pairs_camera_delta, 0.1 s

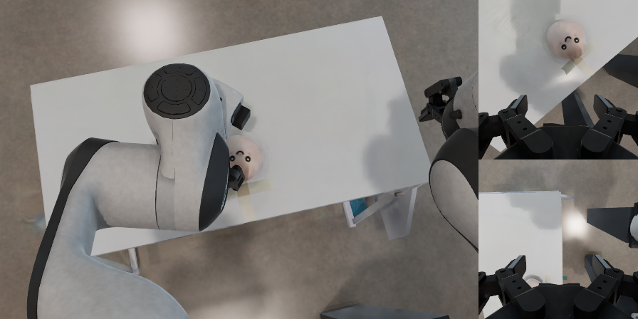R 282 -17 709, -2 24 97, 20 95 -24, 85. L -60 16 826, 1 27 96, 87 48 -15, 85. Camera 1002, 0 -26 -97

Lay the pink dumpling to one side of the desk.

L: position x=+34 y=-20 z=+37 rotation rx=+0.0 ry=-3.3 rz=-10.9
